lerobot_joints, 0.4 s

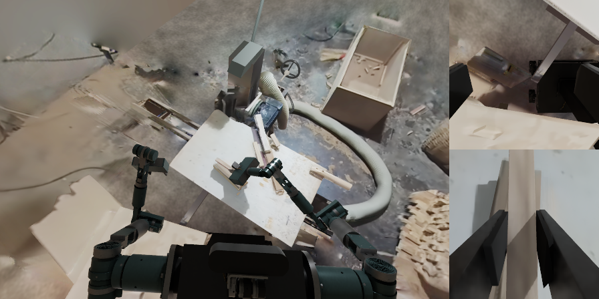R joints -57 86 46 -92 31 74 -8, 487 25 157, 35 51 -78, 83 -56 1, 19. L joints -110 -87 102 -115 -10 132 -17, 436 421 183, 3 -2 -100, -1 -100 2, 80. Camera 50 49 1239, 46 2 -89, 6 -100 0
{"right_j1.pos": -57.4, "right_j2.pos": 85.9, "right_j3.pos": 46.5, "right_j4.pos": -91.5, "right_j5.pos": 31.4, "right_j6.pos": 73.8, "right_j7.pos": -7.7, "right_grip.pos": 24, "left_j1.pos": -110.3, "left_j2.pos": -87.2, "left_j3.pos": 102.0, "left_j4.pos": -115.2, "left_j5.pos": -9.7, "left_j6.pos": 132.0, "left_j7.pos": -16.6, "left_grip.pos": 100}

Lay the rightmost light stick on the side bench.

{"right_j1.pos": -62.4, "right_j2.pos": 91.1, "right_j3.pos": 39.4, "right_j4.pos": -95.2, "right_j5.pos": 29.3, "right_j6.pos": 75.3, "right_j7.pos": -10.5, "right_grip.pos": 0, "left_j1.pos": -110.4, "left_j2.pos": -87.0, "left_j3.pos": 101.8, "left_j4.pos": -115.2, "left_j5.pos": -9.8, "left_j6.pos": 132.1, "left_j7.pos": -16.4, "left_grip.pos": 100}
